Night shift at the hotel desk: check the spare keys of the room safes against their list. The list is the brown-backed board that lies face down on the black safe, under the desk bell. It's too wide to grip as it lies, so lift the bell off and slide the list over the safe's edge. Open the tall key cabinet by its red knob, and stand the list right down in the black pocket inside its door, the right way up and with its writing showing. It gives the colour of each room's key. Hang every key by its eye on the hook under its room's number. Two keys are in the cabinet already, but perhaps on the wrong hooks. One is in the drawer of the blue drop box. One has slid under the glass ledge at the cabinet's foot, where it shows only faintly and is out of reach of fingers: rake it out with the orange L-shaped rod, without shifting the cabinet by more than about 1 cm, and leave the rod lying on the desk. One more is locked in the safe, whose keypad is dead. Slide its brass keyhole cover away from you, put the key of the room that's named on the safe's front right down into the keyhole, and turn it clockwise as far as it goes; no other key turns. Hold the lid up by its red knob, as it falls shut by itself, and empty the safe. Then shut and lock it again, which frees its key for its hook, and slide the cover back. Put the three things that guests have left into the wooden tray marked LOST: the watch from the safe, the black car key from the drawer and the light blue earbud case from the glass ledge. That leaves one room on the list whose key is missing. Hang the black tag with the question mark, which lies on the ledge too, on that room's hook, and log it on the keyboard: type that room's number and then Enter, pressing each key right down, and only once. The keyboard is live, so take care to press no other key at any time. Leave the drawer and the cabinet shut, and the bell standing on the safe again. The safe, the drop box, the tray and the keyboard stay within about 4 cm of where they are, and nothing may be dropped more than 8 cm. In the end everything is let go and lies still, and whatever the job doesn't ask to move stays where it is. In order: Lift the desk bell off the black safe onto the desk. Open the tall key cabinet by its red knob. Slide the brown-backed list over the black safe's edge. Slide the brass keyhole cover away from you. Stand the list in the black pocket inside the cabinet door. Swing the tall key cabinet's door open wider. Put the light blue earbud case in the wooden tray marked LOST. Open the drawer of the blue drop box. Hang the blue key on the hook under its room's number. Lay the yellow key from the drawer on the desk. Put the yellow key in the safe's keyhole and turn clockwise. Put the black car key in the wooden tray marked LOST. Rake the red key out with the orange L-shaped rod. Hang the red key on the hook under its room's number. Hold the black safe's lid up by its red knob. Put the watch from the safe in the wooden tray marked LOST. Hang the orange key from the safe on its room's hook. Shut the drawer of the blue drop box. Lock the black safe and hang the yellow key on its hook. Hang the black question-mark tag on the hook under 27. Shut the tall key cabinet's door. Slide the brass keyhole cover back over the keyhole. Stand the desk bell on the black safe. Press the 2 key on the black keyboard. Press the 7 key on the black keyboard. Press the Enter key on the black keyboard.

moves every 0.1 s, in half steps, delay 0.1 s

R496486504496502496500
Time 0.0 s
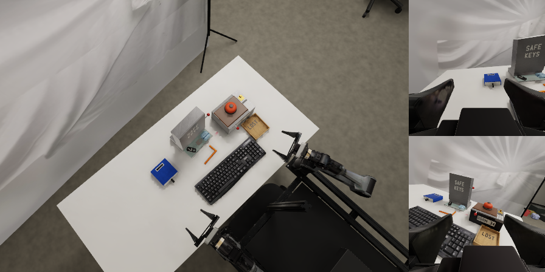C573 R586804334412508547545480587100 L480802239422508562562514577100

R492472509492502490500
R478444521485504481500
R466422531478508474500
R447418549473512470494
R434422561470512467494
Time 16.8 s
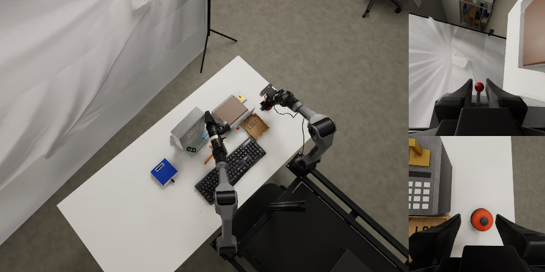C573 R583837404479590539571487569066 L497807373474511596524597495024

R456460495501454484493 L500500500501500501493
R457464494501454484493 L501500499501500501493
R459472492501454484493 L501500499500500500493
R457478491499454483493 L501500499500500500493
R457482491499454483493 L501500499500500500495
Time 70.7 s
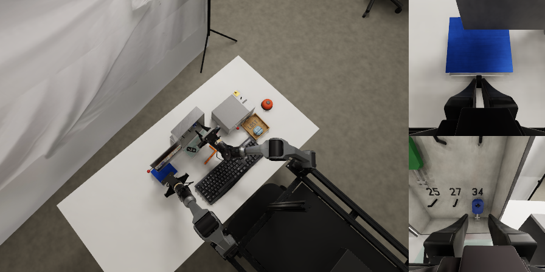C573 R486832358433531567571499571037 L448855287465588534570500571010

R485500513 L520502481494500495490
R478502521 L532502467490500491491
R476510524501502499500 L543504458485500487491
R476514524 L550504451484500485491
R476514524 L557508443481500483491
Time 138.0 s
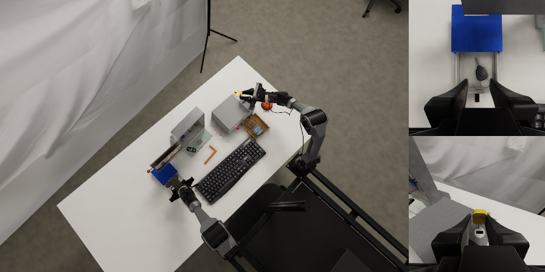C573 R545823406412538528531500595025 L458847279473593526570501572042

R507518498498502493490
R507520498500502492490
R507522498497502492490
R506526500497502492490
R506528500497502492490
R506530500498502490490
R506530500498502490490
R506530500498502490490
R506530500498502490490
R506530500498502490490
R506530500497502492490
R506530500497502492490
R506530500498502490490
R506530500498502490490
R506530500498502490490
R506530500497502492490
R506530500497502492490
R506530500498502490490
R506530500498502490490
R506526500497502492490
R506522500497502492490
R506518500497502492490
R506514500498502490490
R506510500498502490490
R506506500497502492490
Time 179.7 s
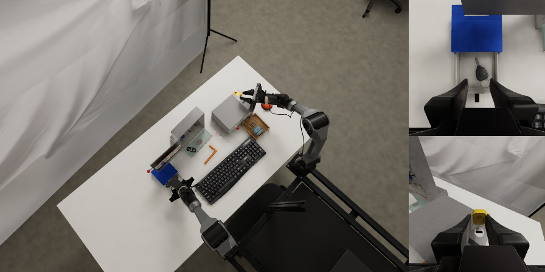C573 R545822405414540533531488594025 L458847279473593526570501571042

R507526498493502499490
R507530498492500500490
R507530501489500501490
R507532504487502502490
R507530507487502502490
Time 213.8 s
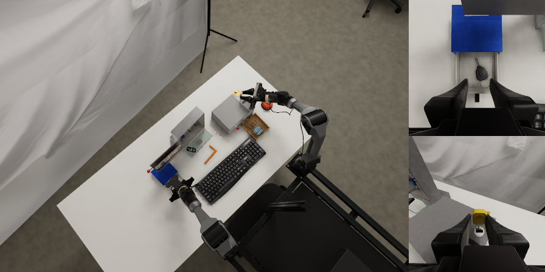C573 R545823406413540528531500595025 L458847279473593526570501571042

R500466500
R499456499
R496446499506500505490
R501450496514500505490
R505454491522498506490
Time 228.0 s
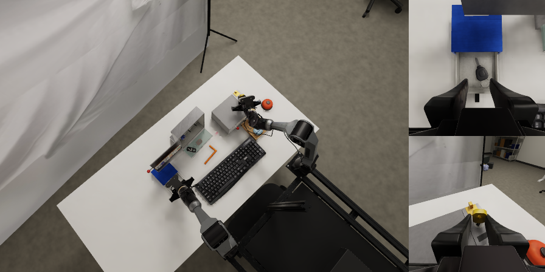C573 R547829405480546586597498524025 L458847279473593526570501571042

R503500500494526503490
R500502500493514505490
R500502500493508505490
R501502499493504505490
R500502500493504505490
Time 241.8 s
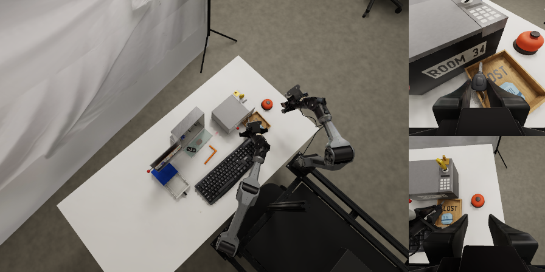C573 R602811389467585541579501561039 L559852369484570570598503520028

L506500505
L507500504
L506498503
L506498503
L504500501
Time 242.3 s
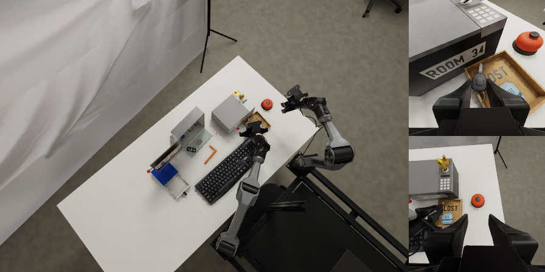C573 R602811389467585541579501561039 L559852370484569571598502519028

hold
hold
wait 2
L503492503501504499500
L504484504504508498500
L510486512506516500500
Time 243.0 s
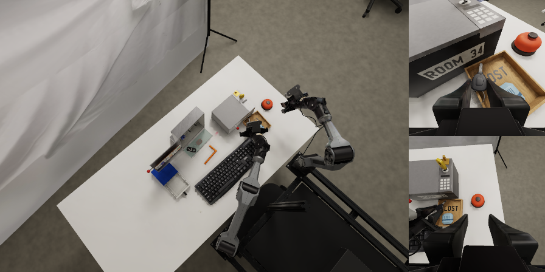C573 R602811389467585541579501561039 L559852370486569571598501518028

L513486515507520501500
L511486515506518503500
L509488514504514501500
L506490514504512501500
L502490515503510500500
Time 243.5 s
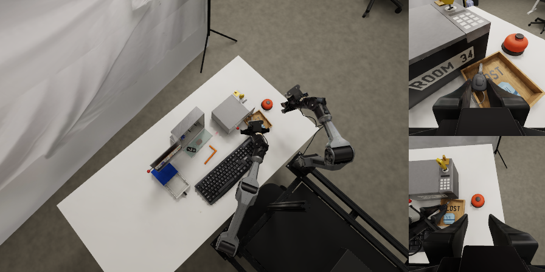C573 R602811389467585541579501561039 L563852373495566575600501506028

L501496511503508500500
L496500507
L490498505
L485496502
L483496501
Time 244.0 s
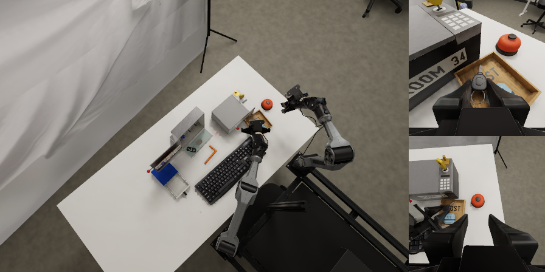C573 R602811389467585541579501561039 L565853375500564577600499501028

L483498501497496503500
L482498499497496503500
L482498499497496503500
L482498499496496504500
L480498498496496504500
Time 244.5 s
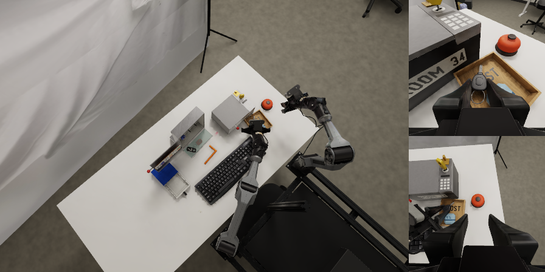C573 R602811389467585541579501561039 L566853375500564577600499501028

L480498498496496504500
L480498498496496504500
L483496498
L486496498
L489496498
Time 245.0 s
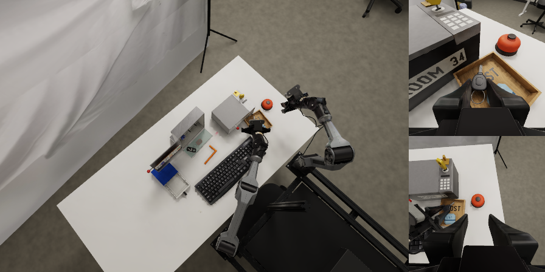C573 R602811389467585541579501561039 L566853375500564577600499501028

L490496499
L492496500
L494498500
L496496502
L496496502
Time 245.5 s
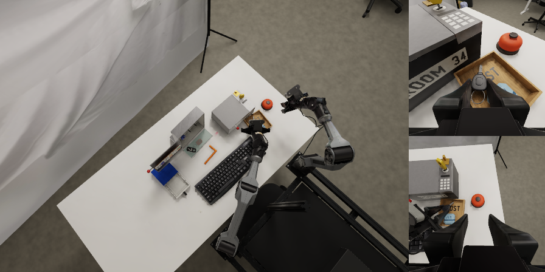C573 R602811389467585541579501561039 L565853374499565576600500501028

L496498502
L497498503
L497498503
hold
hold
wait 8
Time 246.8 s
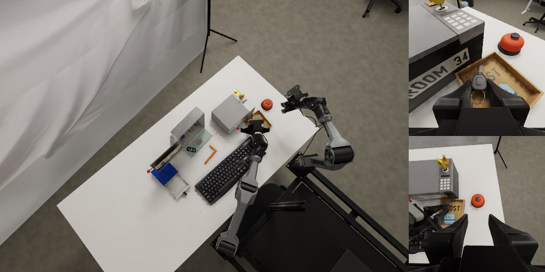C573 R602811389467585541579501561039 L564853375498565576600500502028

L503492500
L503486500
L503486500
L503484500
L503484500
L503484500
L506484503
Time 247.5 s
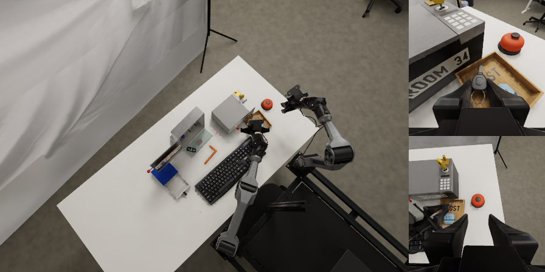C573 R602811389467585541579501561039 L564853375498566575600500502028

L506486505
L509486508
L513488509
L515490508
L514488505504504498500
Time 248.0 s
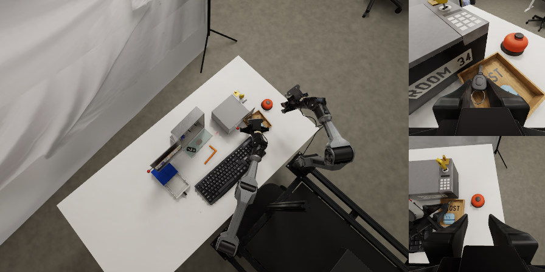C573 R602811389467585541579501561039 L563853375496567574600501504028

L516488503504504498500
L516490503504504498500
L516488503504504498500
L516488503504504498500
L513490504
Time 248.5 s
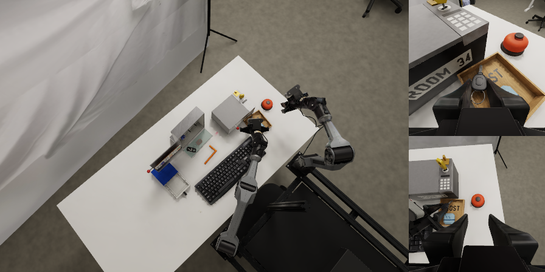C573 R602811389467585541579501561039 L563853375496567574600501504028

L510490504
L509490502
L509490502
L507492504
L504494501
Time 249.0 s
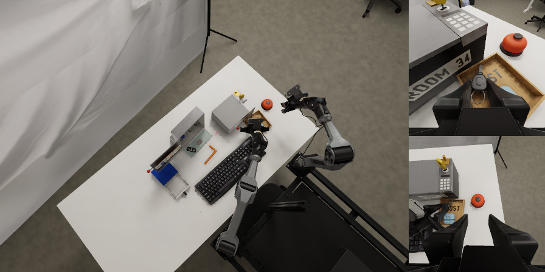C573 R602811389467585541579501561039 L563853376497567575600501503028

L504494501
L503496500
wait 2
L501502499
L501504499
L501504499
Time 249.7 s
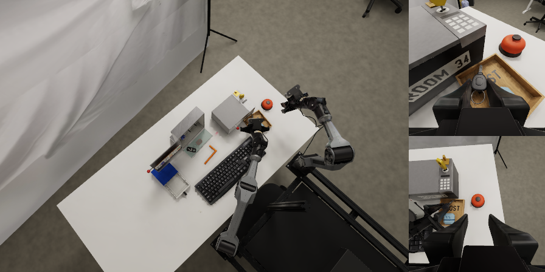C573 R602811389467585541579501561039 L564852376498566575600500503028

hold
L500502500501498501514
L499500501501498501509
hold
hold
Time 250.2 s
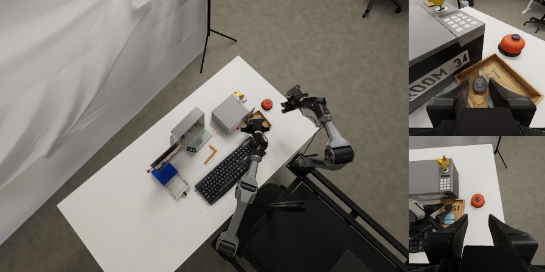C573 R602811389467585541579501561039 L564853376498566575600500503038

hold
hold
L497486492
L496470480
L496450469
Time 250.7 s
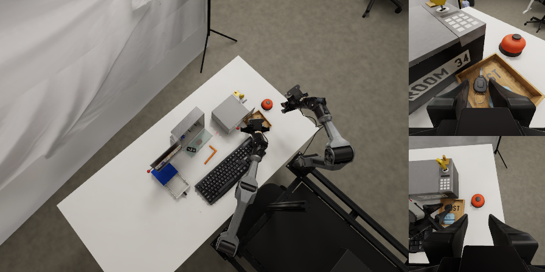C573 R602811389467585541579501561039 L563852374497566575600501503038

L497432465
L488428448497508500500
L480432433492512503500
L471448425487516505500
L467460424485516505500
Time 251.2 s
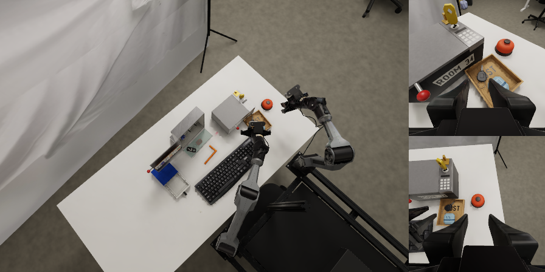C573 R602811389467585541579501561039 L562839365499568573600503499038

L461470424482518505500
L469482448486512503500
L469482448486512503500
L464480438485514505500
L460478423480516507500
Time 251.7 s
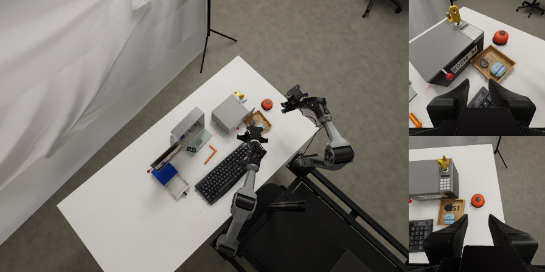C573 R602811389467585541579501561039 L556831352505574567599505488038

L470486441485512505500
L463490442485512505500
L454494434482514505500
L448494423478518507500
L459496441482512505500
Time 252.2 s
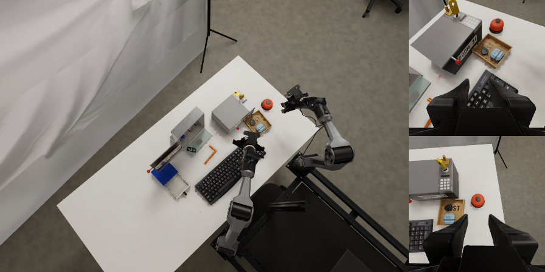C573 R602811389467585541579501561039 L550826340509580559597507476038

L455504446482514505500
L445510442479516505500
L436514434476520508500
L449510449482514505500
L448518456483514504500
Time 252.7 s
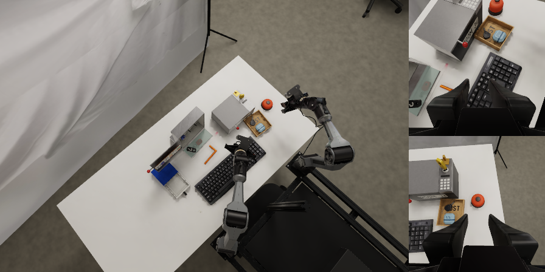C573 R602811389467585541579501561039 L539825330510587549593508465038

L439524458480516504500
L430532452478520504500
L446526462482514502500
L447530466483514501500
L442536469482514502500
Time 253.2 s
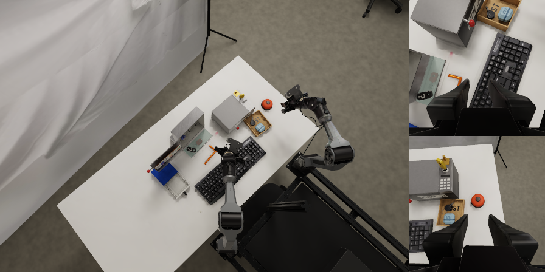C573 R602811389467585541579501561039 L526829324511591539589508455038

L433544466480516504500
L449540473483512501500
L449538476483512501500
L442540474483514501500
L432544473482516502500
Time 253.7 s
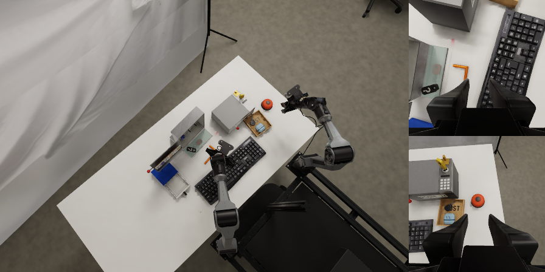C573 R602811389467585541579501561039 L514834320511595530585507447038

L449534478484512499500
L455532481486512498500
L458530481487512499500
L460528482487512499500
L464526480487508499500
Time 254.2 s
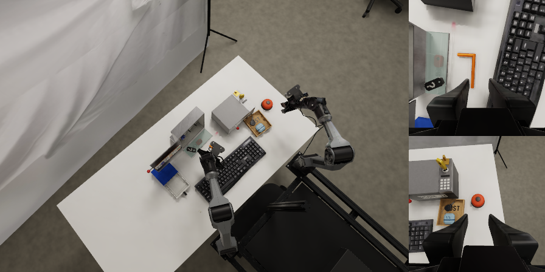C573 R602811389467585541579501561039 L502840317511597522580505440038

L469522483487508499500
L478518483490506499500
L482516484491506498500
L484516485491506498500
L484516485491506498500
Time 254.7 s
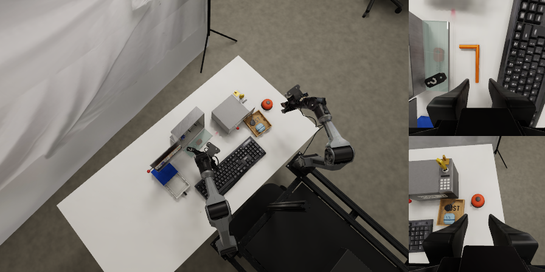C573 R602811389467585541579501561039 L497843316511598518578503437038

L484516485491504498500
L484516485493504499500
L487514485493504499500
L492512488493504499500
L497508489494504497500
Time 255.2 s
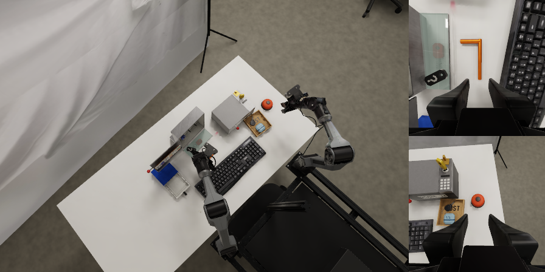C573 R602811389467585541579501561039 L494845315510598516576503436038

L499508489494502497500
L499508489494502497500
L499508489494502497500
L501506490494502497500
L501504496
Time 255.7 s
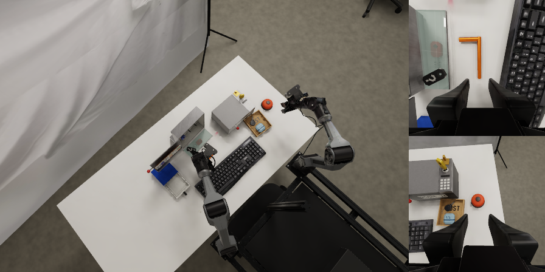C573 R602811389467585541579501561039 L493845314511598514576501435038

hold
hold
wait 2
L507510507500500500492
L515522516500500500492
L522534526503498500492
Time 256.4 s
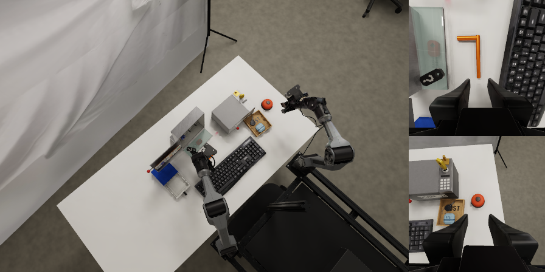C573 R602811389467585541579501561039 L493847314511599513575500434032

L528538531503498500495
L527532533
L520528529
L514524523
L511520521
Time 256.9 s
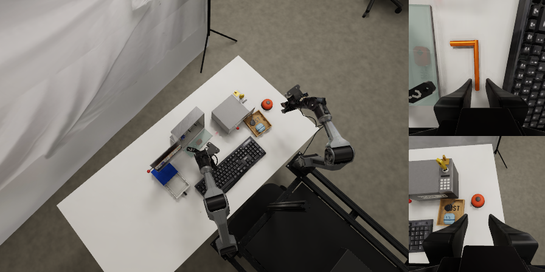C573 R602811389467585541579501561039 L497854317512599511575498434026

L511518518
L509510517
L508510515
L508512515
L508512512
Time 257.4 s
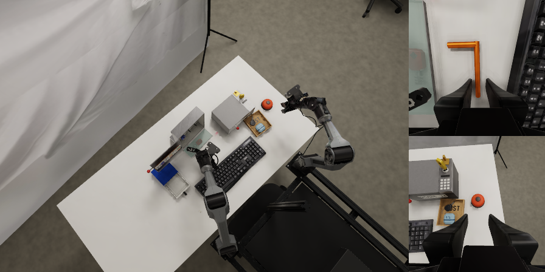C573 R602811389467585541579501561039 L498858318512599511575498434026

L508508512
L508506512
L509506511
L509506511
L508508510
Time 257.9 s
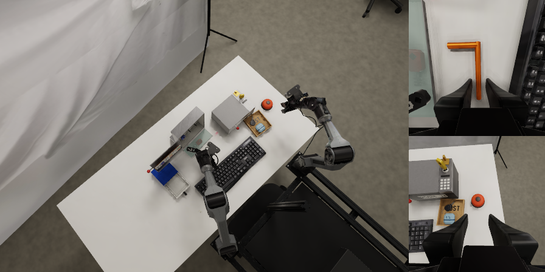C573 R602811389467585541579501561039 L498858319511599511575499434026

L508508510
L508508510503498500492
L508508510503498500492
L509506505503498500486
L510506501500500500488
L507506498499500499491
L505506494497500497493
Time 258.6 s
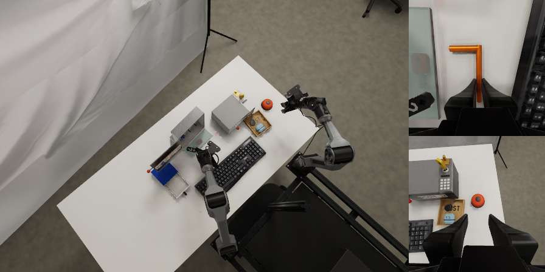C573 R602811389467585541579501561039 L498858321510598515576502435009

L504506493497500497493
L504506493497500500495
L503506494
L503506494
L503504494
L503504494
L503504494
L503504494
L503504494
L501504496
L500504497
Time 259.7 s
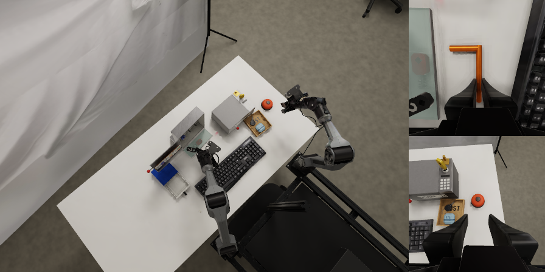C573 R602811389467585541579501561039 L499858321510598515576502435009

L500504497
L501504499
L500504497
L500504497
L500504497
L500504497
L500504497
L500504497
L500504497499502499514
L500504497499502499513
L500504497499502499509
L500504497
L500504497
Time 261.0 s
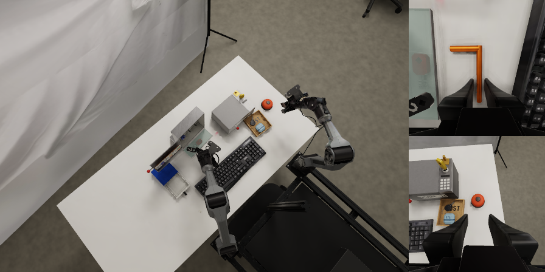C573 R602811389467585541579501561039 L499858321510598515576502435020

L500504497
L497498494
L494490492
L489492485
L485492481
L482492478
L478492480
L477496484
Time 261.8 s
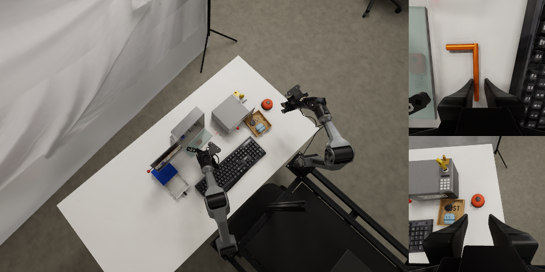C573 R602811389467585541579501561039 L499858319512598514575501434021

L477500487
L477500490
L477502490
L477502490
L477502490
